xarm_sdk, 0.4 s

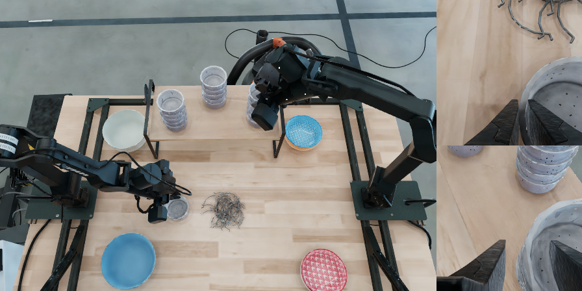R 191 -90 292, 29 56 -77, 89 -45 1, 27. L 8 152 39, 2 -65 -76, -100 -3 0, 6. Camera -298 4 1022, 44 2 -90, 0 -100 -2
right.set_servo_cartesian([190.8, -89.8, 291.8, 179.5, -39.3, 63.3])
right.set_gripper_position(291)
left.set_servo_cartesian([7.9, 151.6, 38.8, -180.0, -40.7, -88.2])
left.set_gripper_position(63)

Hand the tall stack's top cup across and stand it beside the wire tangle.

right.set_servo_cartesian([191.8, -89.8, 288.5, 179.4, -39.3, 63.4])
right.set_gripper_position(294)
left.set_servo_cartesian([7.9, 151.7, 32.8, -180.1, -40.4, -88.1])
left.set_gripper_position(0)
